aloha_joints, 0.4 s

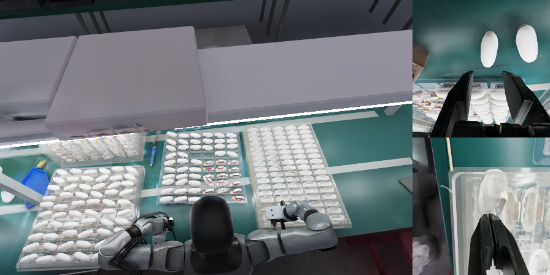R joints -48 -113 85 -11 28 -24 40, 133 -270 85, 2 36 -93, 100 -6 0, 0. L joints -36 112 -54 -47 64 -26 -30, 165 196 77, 30 -8 -95, 22 98 -2, 35. Camera -89 20 1079, 57 -3 -82, -9 -100 -3
[-0.626, 1.955, -0.947, -0.812, 1.108, -0.452, -0.525, 0.43, -0.846, -1.972, 1.492, -0.197, 0.493, -0.413, 0.706, 0.00]

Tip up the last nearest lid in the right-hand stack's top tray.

[-0.626, 1.955, -0.947, -0.812, 1.108, -0.453, -0.525, 0.44, -0.865, -1.983, 1.473, -0.295, 0.525, -0.345, 0.711, 0.00]
